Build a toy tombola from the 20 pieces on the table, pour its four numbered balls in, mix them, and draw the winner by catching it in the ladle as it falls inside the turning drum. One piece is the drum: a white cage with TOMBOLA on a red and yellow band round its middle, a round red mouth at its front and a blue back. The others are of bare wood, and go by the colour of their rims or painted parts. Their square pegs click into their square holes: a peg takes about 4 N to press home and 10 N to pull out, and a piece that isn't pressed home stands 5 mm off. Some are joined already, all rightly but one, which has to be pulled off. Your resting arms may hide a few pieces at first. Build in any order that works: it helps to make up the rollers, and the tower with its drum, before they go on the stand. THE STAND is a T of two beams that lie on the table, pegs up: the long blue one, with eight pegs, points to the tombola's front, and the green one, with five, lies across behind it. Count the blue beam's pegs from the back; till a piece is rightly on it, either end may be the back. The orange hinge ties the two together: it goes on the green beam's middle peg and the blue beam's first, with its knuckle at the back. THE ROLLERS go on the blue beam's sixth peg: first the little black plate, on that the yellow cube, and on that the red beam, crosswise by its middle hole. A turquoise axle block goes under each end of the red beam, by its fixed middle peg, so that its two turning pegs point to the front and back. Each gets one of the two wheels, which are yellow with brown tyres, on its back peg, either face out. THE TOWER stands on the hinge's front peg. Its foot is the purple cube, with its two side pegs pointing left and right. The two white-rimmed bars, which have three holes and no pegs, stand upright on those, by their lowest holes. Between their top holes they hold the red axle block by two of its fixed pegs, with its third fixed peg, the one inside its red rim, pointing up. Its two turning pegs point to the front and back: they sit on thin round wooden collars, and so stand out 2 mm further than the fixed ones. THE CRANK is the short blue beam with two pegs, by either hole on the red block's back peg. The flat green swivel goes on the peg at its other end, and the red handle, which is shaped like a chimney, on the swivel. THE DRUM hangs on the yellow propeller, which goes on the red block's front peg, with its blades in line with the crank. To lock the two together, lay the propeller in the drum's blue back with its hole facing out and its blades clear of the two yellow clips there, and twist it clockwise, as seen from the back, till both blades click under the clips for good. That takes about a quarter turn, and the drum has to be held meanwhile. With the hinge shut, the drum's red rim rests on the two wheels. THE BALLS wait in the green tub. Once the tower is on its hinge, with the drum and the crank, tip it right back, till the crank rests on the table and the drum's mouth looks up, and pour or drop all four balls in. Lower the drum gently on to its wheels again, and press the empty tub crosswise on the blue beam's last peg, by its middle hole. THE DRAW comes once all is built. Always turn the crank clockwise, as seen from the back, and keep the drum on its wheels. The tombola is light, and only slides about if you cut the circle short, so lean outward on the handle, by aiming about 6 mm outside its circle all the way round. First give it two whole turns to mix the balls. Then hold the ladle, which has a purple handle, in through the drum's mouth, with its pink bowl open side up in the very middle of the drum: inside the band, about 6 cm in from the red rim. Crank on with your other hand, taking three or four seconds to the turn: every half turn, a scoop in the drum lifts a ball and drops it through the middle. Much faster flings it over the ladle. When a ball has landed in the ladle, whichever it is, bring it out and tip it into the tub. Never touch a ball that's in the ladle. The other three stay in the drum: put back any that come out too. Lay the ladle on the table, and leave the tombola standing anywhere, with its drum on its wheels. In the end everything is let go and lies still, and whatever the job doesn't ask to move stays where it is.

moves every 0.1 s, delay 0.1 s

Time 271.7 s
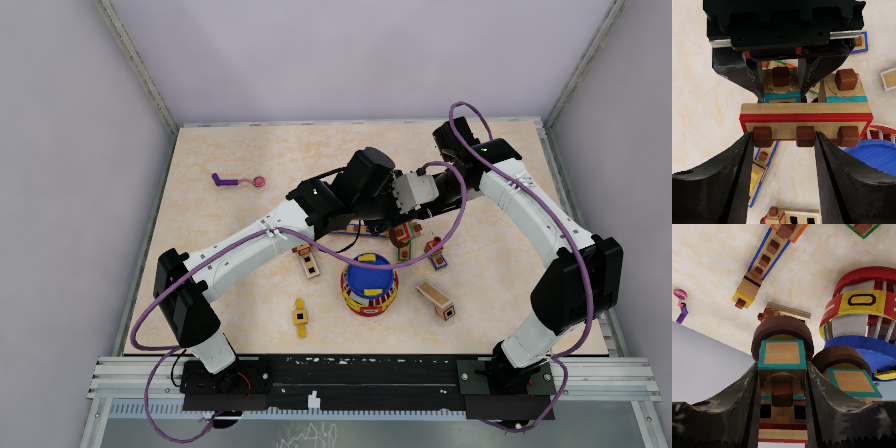C560 R530694368466592520534533412031 L522682362566564539527529408045

R505502507502502498490 L495509488491509506490
R502501504 L496509487493506506490
R499501502 L494508484494504505490
L493506484495504505490
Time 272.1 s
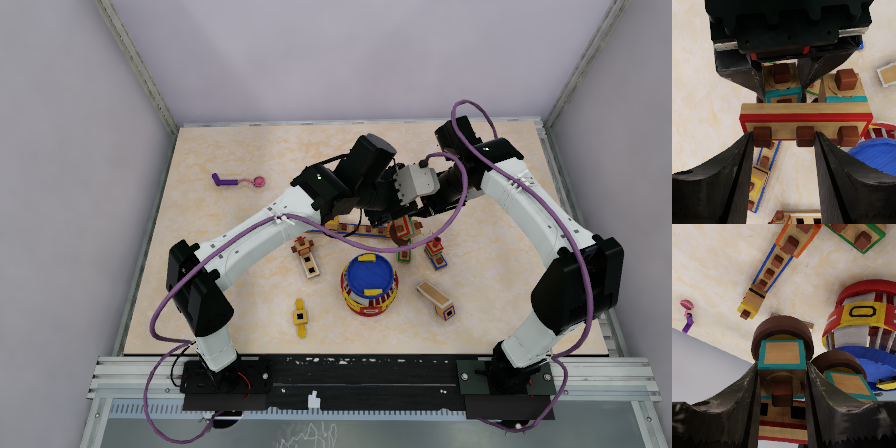C560 R532695370469592523533534412031 L524683364566567533522525406045

L492505483495504505490
L491505482495504505490
L491505482495504505490
L491505482495504505490
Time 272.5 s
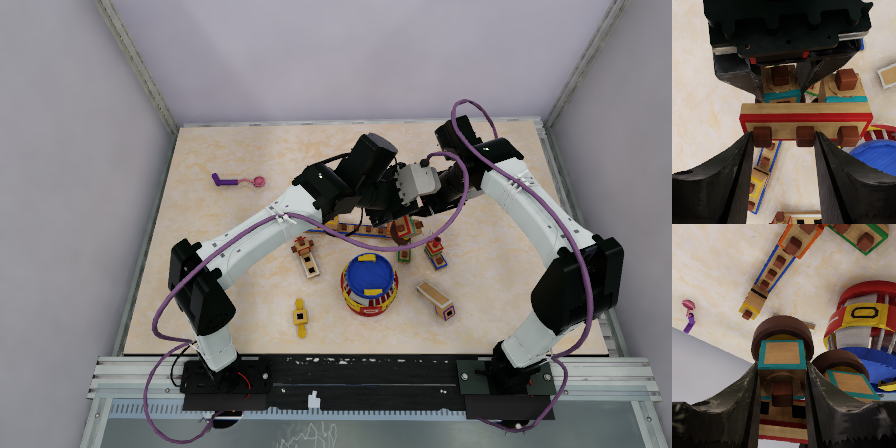C560 R532695370468592524533534412031 L524683364566567533522525406045

L491505483496503504490
L493503486497503503490
L494500488498502502490
L495499491
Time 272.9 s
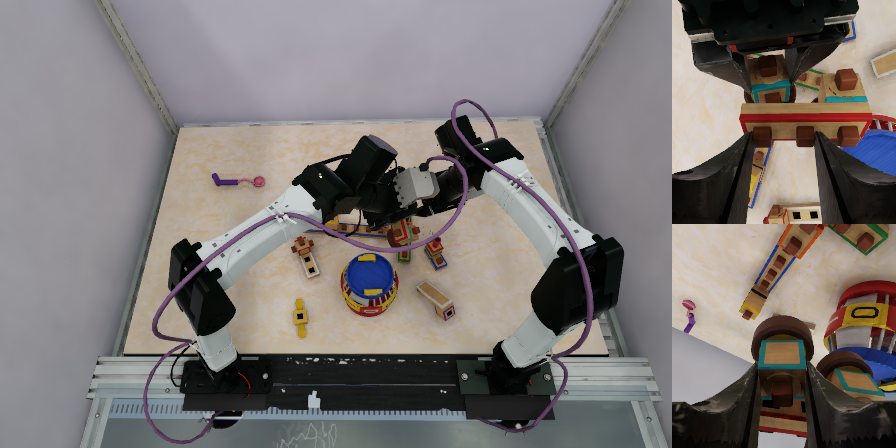C560 R532695370468592524533534412031 L522685362565570530519522404045

L496498494
L498498497
hold
L500504499
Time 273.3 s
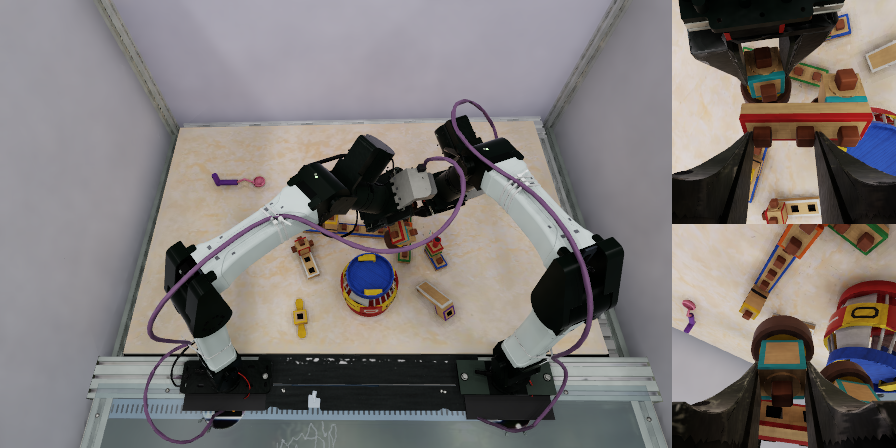C560 R532695370468592524533534412031 L521683361565570529519522404045

L501506499
L501504500
L501502500
hold
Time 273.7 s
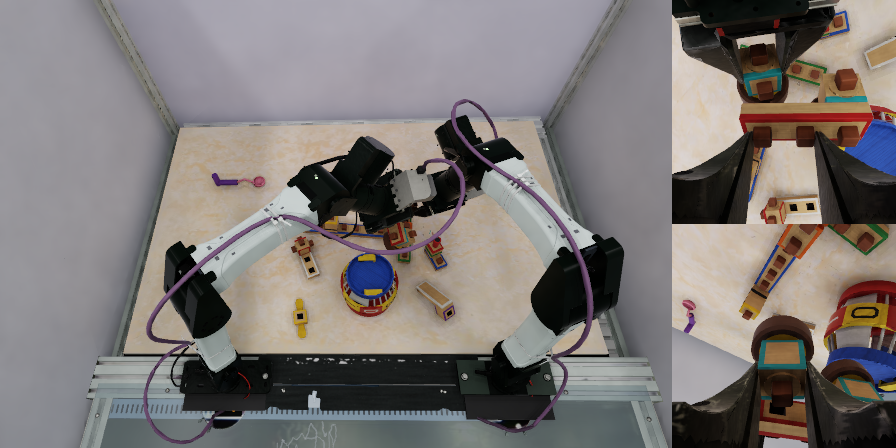C560 R532695370468592524533534412031 L521684360564571528518522404045

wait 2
L501499502
L501499502
L504498502501502497490
R500500500 L506497502503504494490
L504499502502503495490
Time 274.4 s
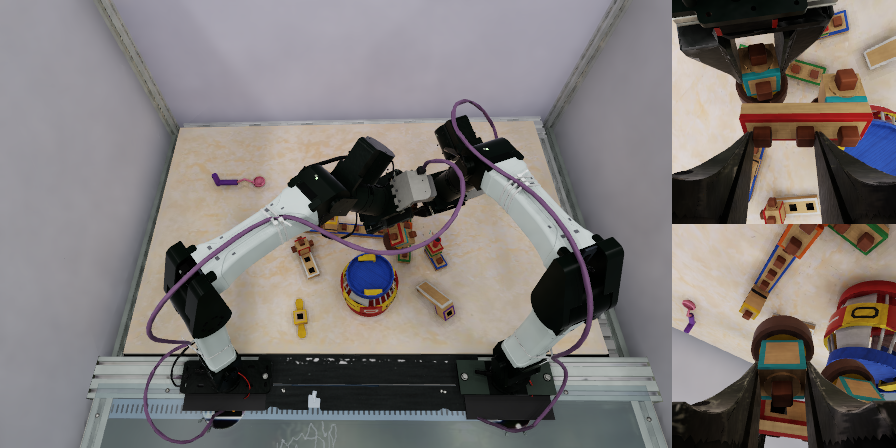C560 R532695370468592524533534412031 L521685360565571528518522404045

L501500501501502497490
L503495503502501497490
L505494504502501497490
L506495504502501497490
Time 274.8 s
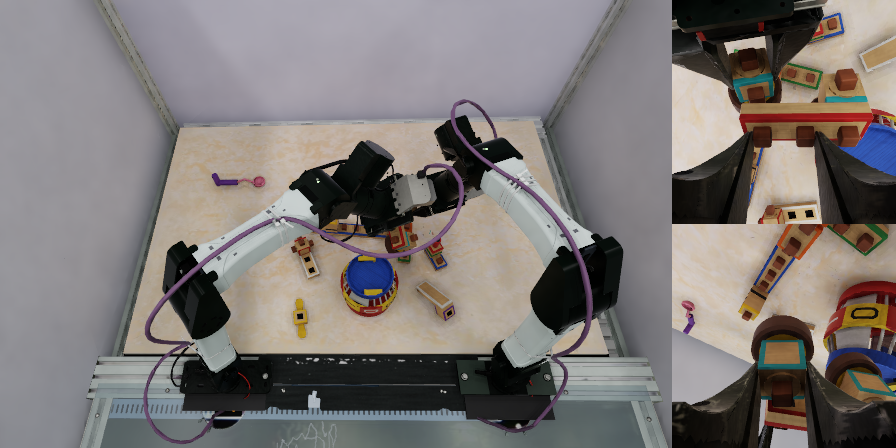C560 R531695370469592523533534412031 L522686360566570527516521404045

L506497504
L507498504
L507499505
R499499499 L507500505
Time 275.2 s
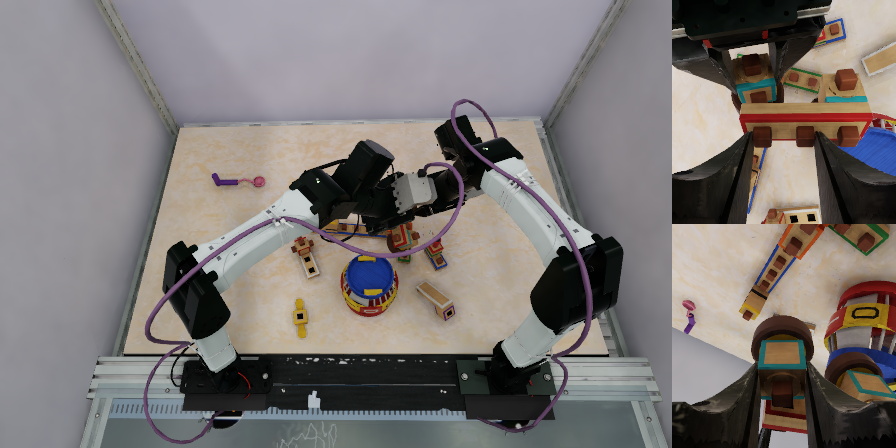C560 R531695370468592524533534412031 L523686360567569527517522404045

R499499498500499501490 L507501506
R498499498 L508501506
R498499498 L508502506
R497499498 L508502506
R498499499 L508501506
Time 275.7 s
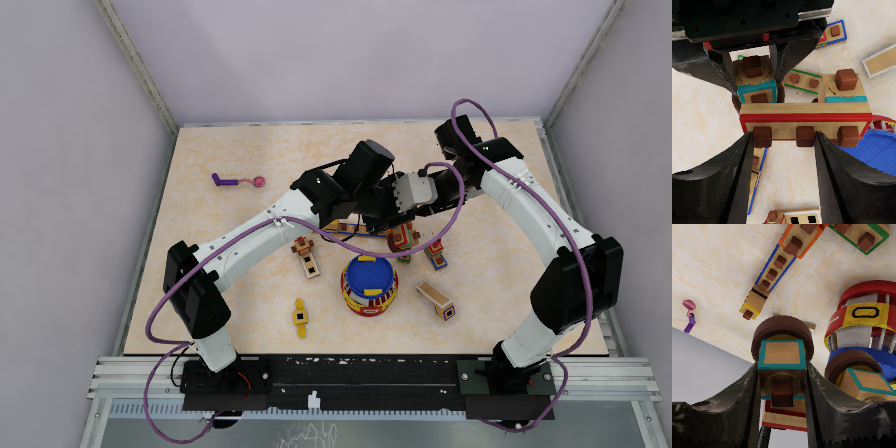C560 R531695370468592524533534412031 L523686360567569527517522404045

R498499499 L507500505
R498499499 L507501504
R498498500500499502490 L506501503
R498497500 L505502502500501499490
